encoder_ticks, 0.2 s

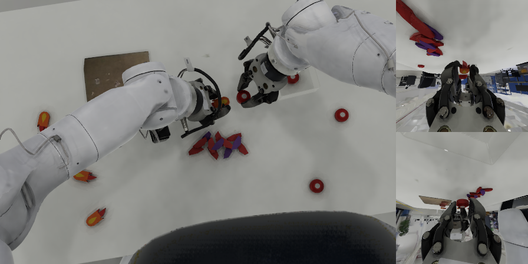R joints 1 -70 -46 -57 126 47 18, 430 -114 77, -19 41 -89, -91 -41 0, 28. L joints 26 -75 3 -66 -143 21 33, 421 -50 66, 9 -50 -86, 98 18 0, 21. Camera 187 18 1088, 17 -2 -98, -12 -99 0
2062,1248,1520,1394,3480,2579,2258,28,2343,1189,2078,1294,416,2281,2426,21

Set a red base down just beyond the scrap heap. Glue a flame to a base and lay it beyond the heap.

2063,1247,1519,1394,3481,2579,2258,0,2340,1185,2075,1295,412,2281,2431,0
